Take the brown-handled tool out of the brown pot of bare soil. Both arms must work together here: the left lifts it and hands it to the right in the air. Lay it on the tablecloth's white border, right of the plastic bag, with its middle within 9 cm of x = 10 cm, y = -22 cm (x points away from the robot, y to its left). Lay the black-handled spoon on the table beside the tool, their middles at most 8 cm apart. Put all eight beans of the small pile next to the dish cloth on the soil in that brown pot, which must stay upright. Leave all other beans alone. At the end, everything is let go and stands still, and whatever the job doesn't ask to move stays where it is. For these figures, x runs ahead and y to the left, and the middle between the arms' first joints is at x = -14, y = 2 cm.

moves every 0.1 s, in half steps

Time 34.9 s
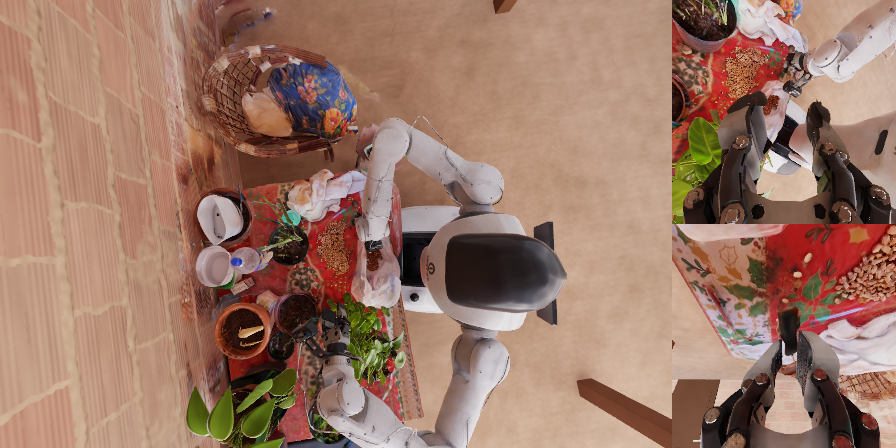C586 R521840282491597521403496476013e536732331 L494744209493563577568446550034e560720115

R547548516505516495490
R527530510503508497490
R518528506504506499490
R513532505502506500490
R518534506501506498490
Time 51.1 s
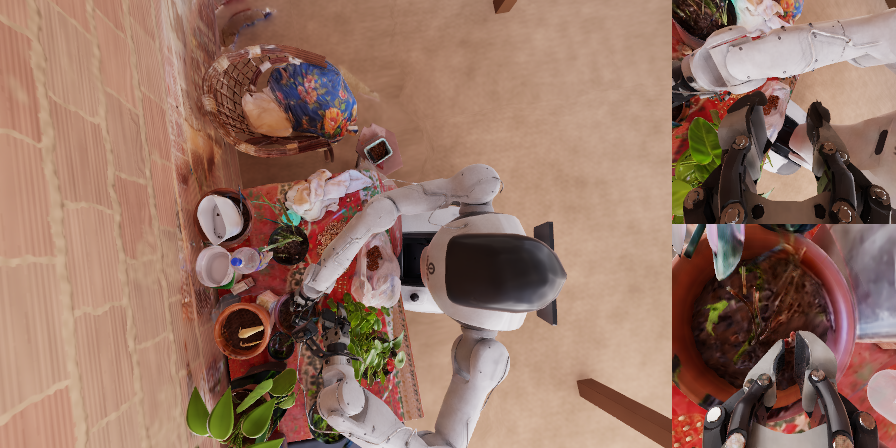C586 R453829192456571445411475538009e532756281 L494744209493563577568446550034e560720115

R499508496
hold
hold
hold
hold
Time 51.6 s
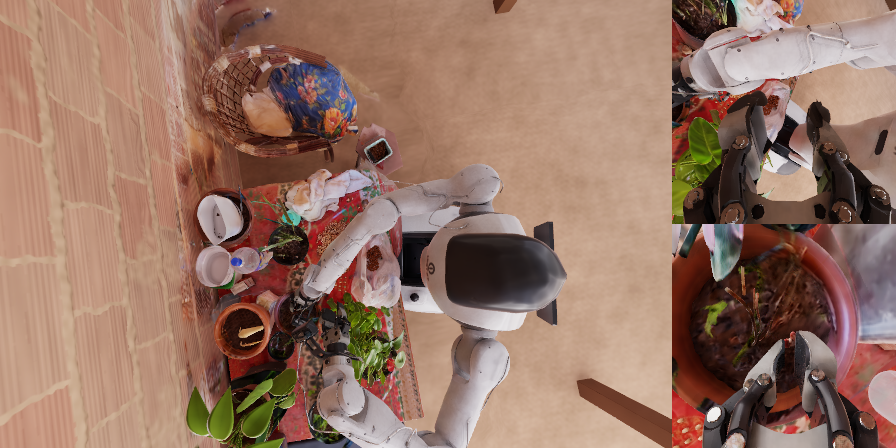C586 R453829191456571445411475538009e532757280 L494744209493563577568446550034e560720115

R502500500500500500517
R500500500500500500517
R498500500500500500511
hold
hold
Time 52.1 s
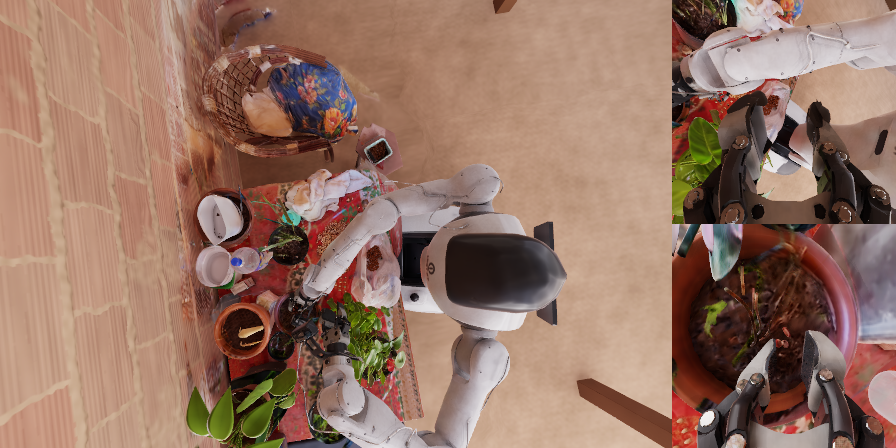C586 R453829191456571445411475538024e532756281 L494744209493563577568446550034e560720115

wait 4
R509474514
R518450527
R521446545502492501500
R528458551507484503500
R530478561511478504500
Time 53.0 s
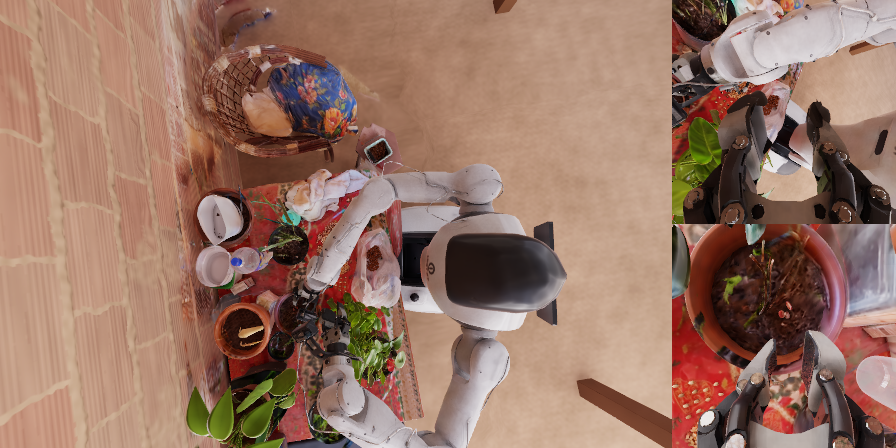C586 R460820200460573444408473530024e528749296 L494744209493563577568446550034e560720115

R533490562511474504500
R531498565513474503500e503484565
R529498565513472503500e506488560
R531496563511472504500
R529496563511472504500
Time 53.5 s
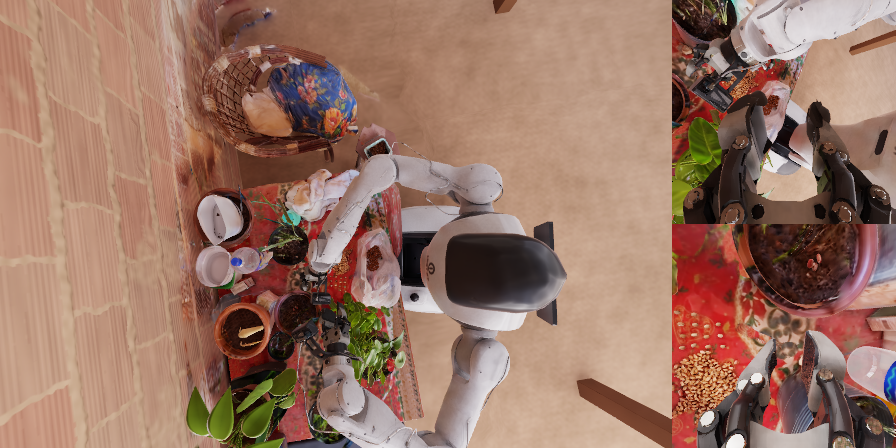C586 R469820215473578443405469501024e529743311 L494744209493563577568446550034e560720115

R531500565513472503500
R527498565513472505500
R529498565513470505500
R529498565513470505500
R527498565513470505500e516490543
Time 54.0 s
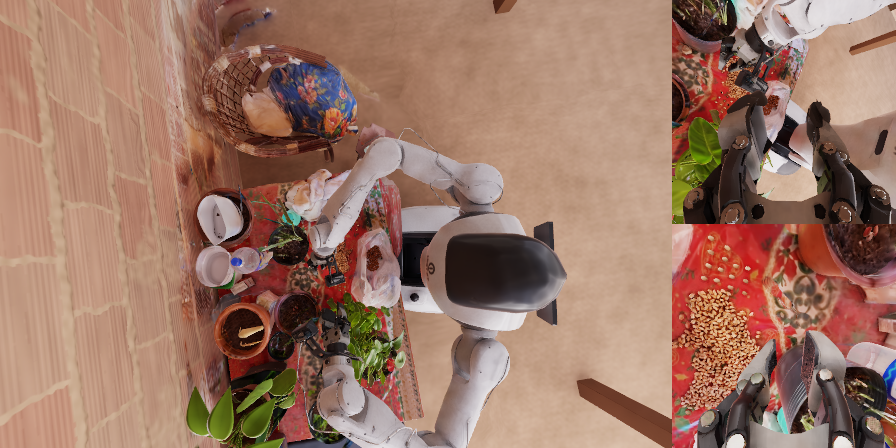C586 R478820230485583447410467473024e531738321 L494744209493563577568446550034e560720115

R527498565513470505500e516490542
R529496561511470504500
R529498563513468503500
R526502566513468505500
R526504566512468506500
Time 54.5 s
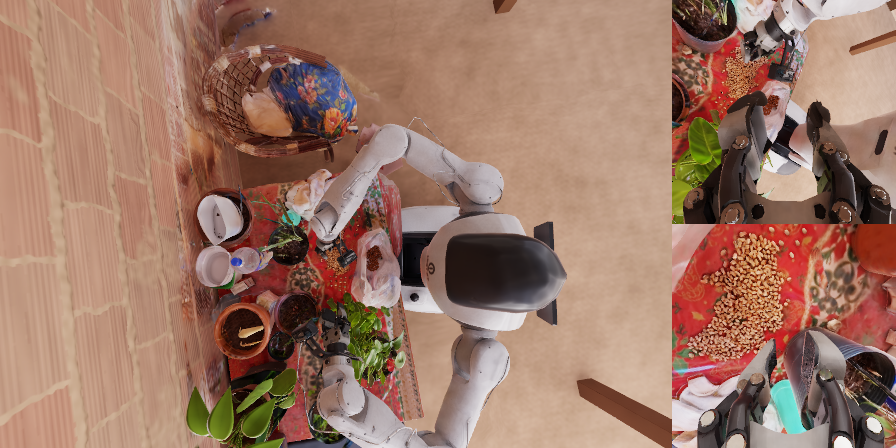C586 R487821247498590456426469440024e536734331 L494744209493563577568446550034e560720115

R527506565513468505500e515462519
R527506565513468505500e513454511
R524508566514468507500
R524510566514470507500
R525514564514468507500
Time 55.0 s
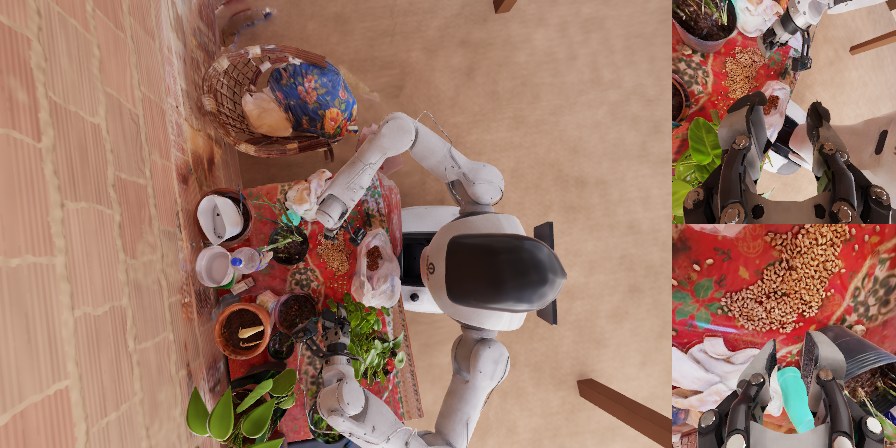C586 R494824264505595468450474417024e539726335 L494744209493563577568446550034e560720115

R525516564514468507500e511460502
R523520564513470505500e508460498
R522522567514470507500
R523528562512470507500
R524530560513472505500
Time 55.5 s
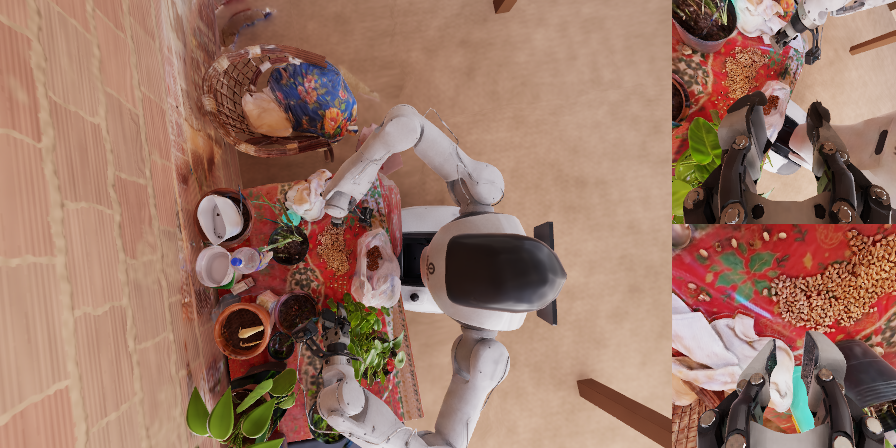C586 R501830280506598481478483404024e541720336 L494744209493563577568446550034e560720115

R522532559513474505500
R521534557512474506500
R523538556509474504500
R521540555509476504500
R512524532507488503500
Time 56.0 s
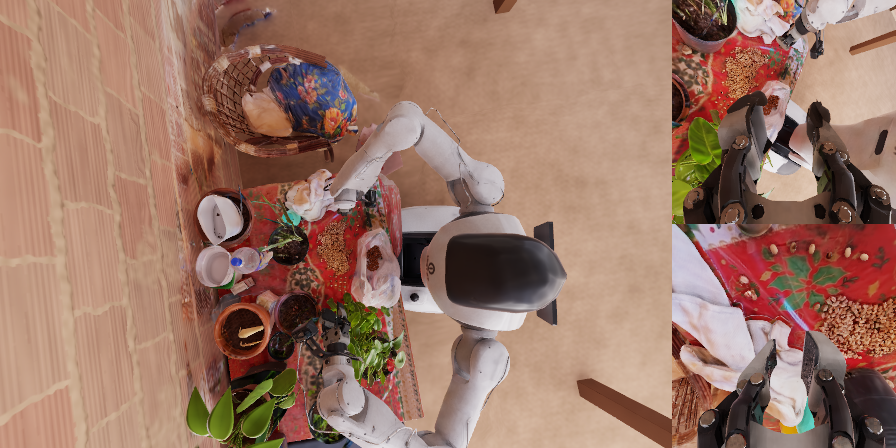C586 R506840294504600492501492400024e542719337 L494744209493563577568446550034e560720115

R512522526504490501500
R511526528505486503500
R514528532507488503500
R508518519504494501500
R508514515502494501500
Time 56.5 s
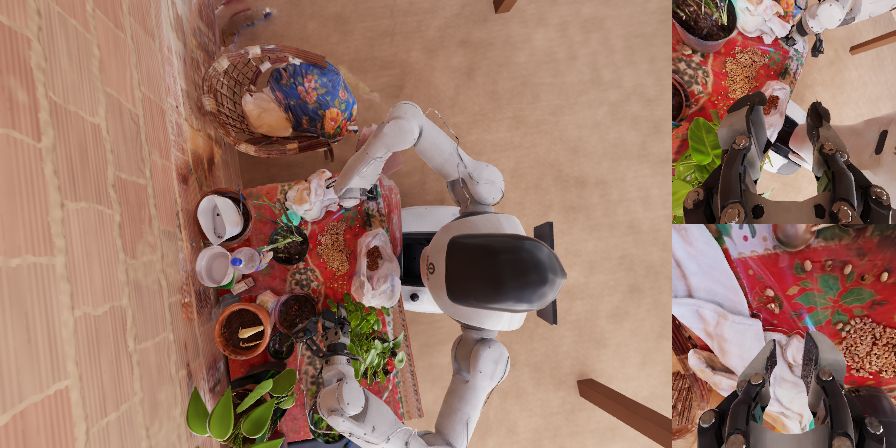C586 R508845300503600497511496401024e542720338 L494744209493563577568446550034e560720115

R506514515502492501500
R508514515502494501500
R505512511
R504510509502496501500
R505510511502494501500
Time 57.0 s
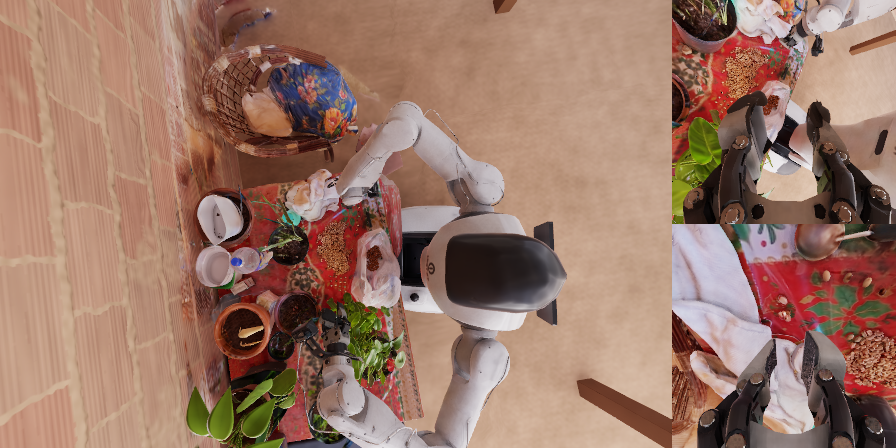C586 R509848303501600499516499401024e542721338 L494744209493563577568446550034e560720115

R505510511
R504508509500498500500
R501504506
hold
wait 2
R498514500
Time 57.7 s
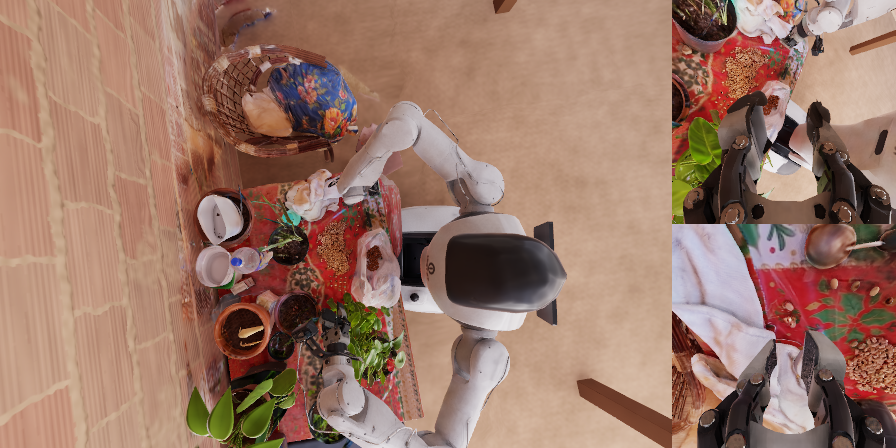C586 R510849305501600499517499402024e542722338 L494744209493563577568446550034e560720115

R498526500
R501528498
R499516496
R499512496
R497514497
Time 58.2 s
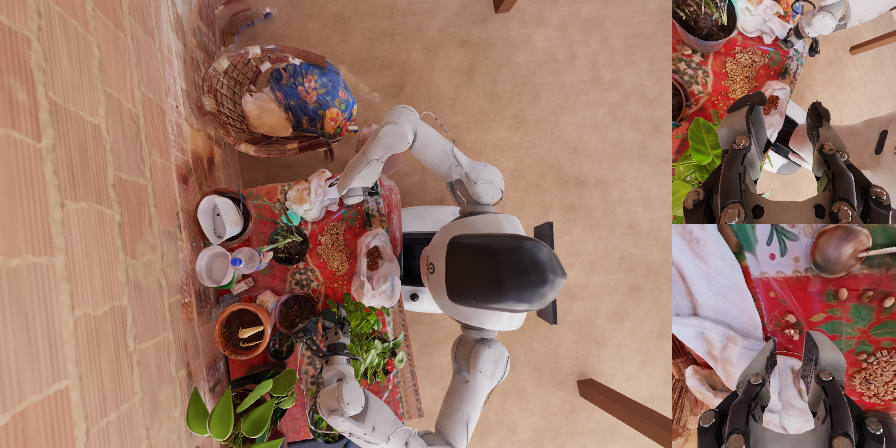C586 R510855305501600499517499401024e540726337 L494744209493563577568446550034e560720115

R499514496
R499510496
R499508496
R497508497
R497508497
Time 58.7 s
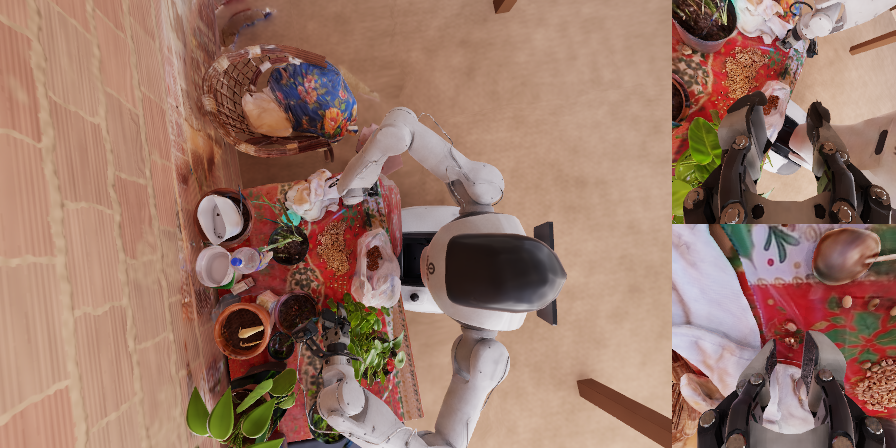C586 R510857305501600499517499401024e540728336 L494744209493563577568446550034e560720115

R499506496
R500504498
hold
hold
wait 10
R500502498500498500494
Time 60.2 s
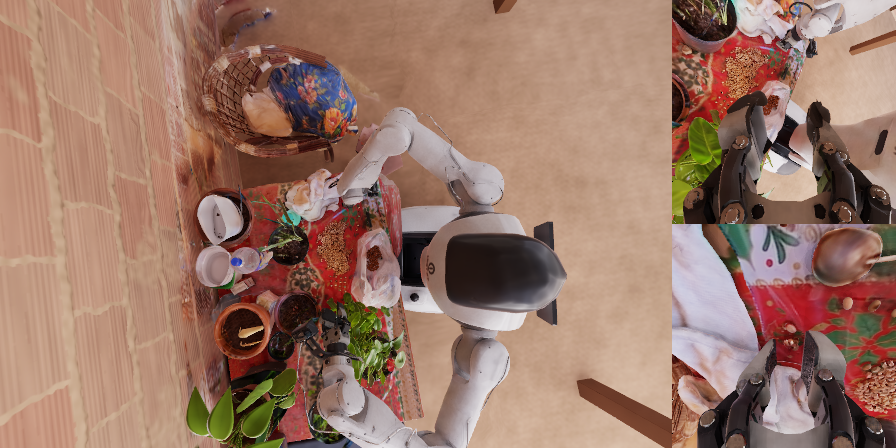C586 R510858305501600499517499401023e539728336 L494744209493563577568446550034e560720115

R500502498500498500494
R499500496500498500489
R501500496500500500490
R501500498500500500492
R500500500500500500494
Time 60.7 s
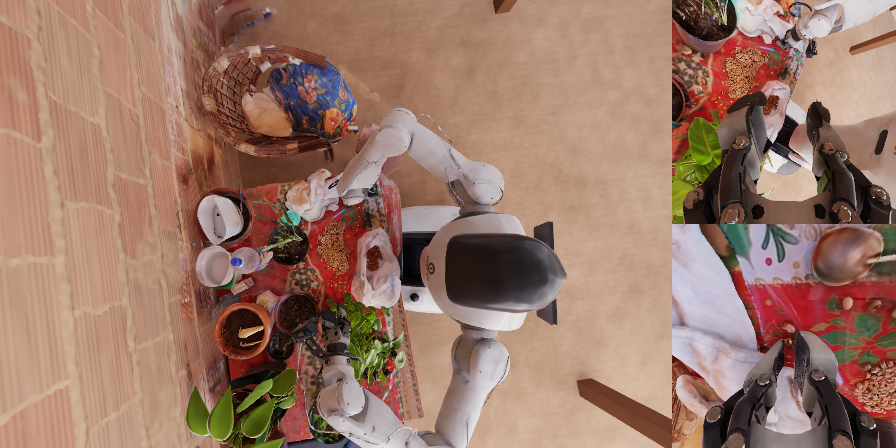C586 R510858305501600499518499402009e539728336 L494744209493563577568446550034e560720115

R500500500500500500495
R500500500500500500495
R500500500500500500495
R500500500500500500495
R500500500500500500504
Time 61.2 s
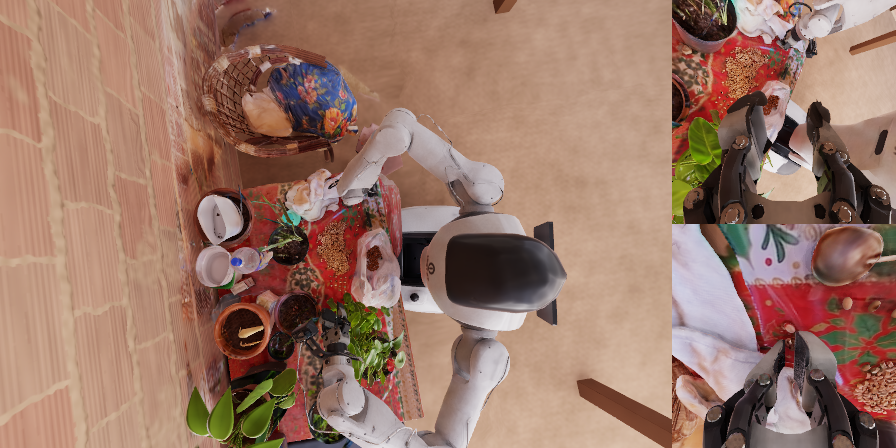C586 R510858305501600499518499402008e539728336 L494744209493563577568446550034e560720115

hold
hold
hold
R500482500
R500464500
